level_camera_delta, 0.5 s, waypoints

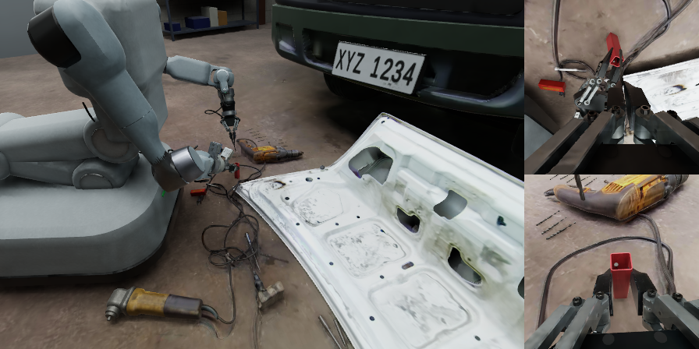R -124 769 1122, 40 58 71, 87 0 -49, 19. L -134 658 1167, 14 88 -46, 99 -11 8, 4. Camera 829, 0 58 81, 100 0 0

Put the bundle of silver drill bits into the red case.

R500500500500500500481 L513504464471483507496
